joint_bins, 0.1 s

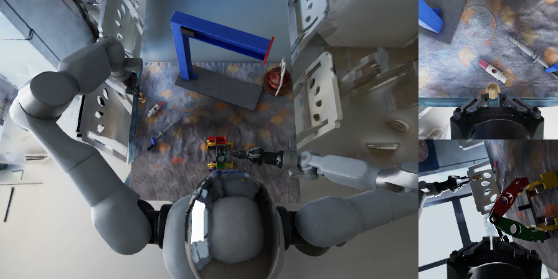R joints -1 21 -94 109 137 -25 -37, 279 -51 164, 14 98 -14, -27 -9 -96, 4. L joints -52 -53 130 -75 -54 6 54, 539 345 149, 1 -10 -100, -100 -2 0, 17. Camera -8 28 1217, 31 1 -95, 2 -100 -1

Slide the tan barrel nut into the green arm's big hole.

128 128 129 127 121 131 126 8 123 135 126 120 131 131 129 0
